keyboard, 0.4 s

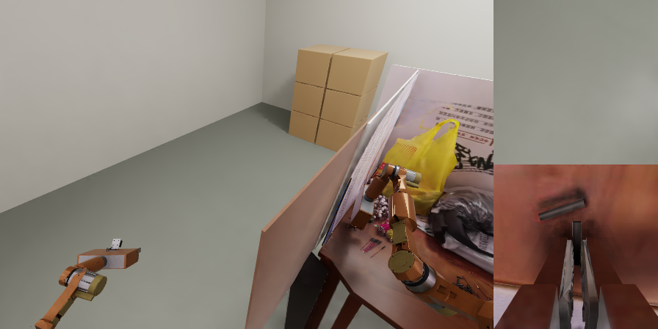R 414 725 619, -13 99 7, -48 0 -88, 3. L -452 778 535, 1 68 73, 100 -2 0, 84. Base. Camera 753, 0 58 82, 100 0 0

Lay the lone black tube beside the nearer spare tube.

R> f7 x3
